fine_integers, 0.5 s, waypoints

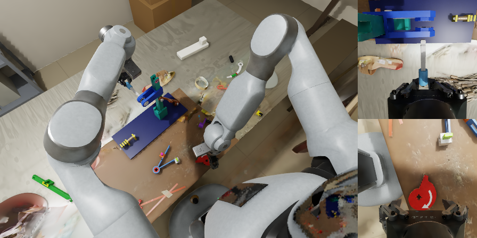R 252 -113 36, 0 1 -100, 98 -18 0, 92. L 703 40 252, 25 2 -97, -18 98 -2, 20. Camera 138 129 960, 36 -24 -90, -55 -83 0
25180,-11297,3620,-24029,-20123,-40,9171,70345,4009,25211,-2677,28783,-23,1977

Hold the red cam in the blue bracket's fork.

25365,-11493,2236,-24053,-20200,14,9195,70363,4023,25222,-2688,28782,-42,0
